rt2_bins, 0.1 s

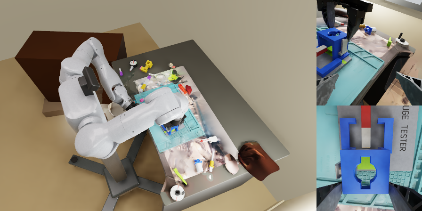R 406 -109 67, 0 0 -100, 100 4 0, 54. L 269 -19 80, 38 -84 -39, -83 -49 26, 82. Camera 68 -577 1118, 26 51 -82, 89 -45 0

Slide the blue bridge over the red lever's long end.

0 128 130 128 128 128 128 139 128 128 128 128 128 128 0
